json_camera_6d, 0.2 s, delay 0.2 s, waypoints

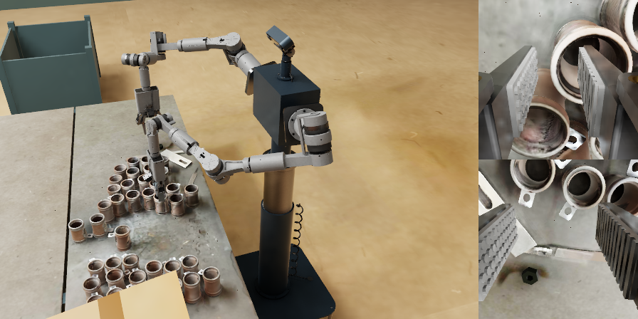R -390 -131 2014, -1 82 57, -93 21 -31, 48. L -320 144 1834, 0 82 57, -43 -51 74, 25. Base. Camera 1260, 0 -83 -56
{"right": {"position": [-0.390, -0.131, 2.014], "rotation": [0.378, 0.532, -0.758, -0.926, 0.211, -0.314], "gripper": 0.048}, "left": {"position": [-0.320, 0.144, 1.834], "rotation": [-0.903, 0.241, -0.357, -0.430, -0.514, 0.742], "gripper": 0.025}, "base": [0.000, 0.000, 0.000]}

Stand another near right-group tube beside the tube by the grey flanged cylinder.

{"right": {"position": [-0.390, -0.131, 2.014], "rotation": [0.378, 0.534, -0.756, -0.926, 0.211, -0.313], "gripper": 0.050}, "left": {"position": [-0.319, 0.162, 1.850], "rotation": [-0.905, 0.245, -0.347, -0.425, -0.515, 0.745], "gripper": 0.028}, "base": [0.000, 0.000, 0.001]}
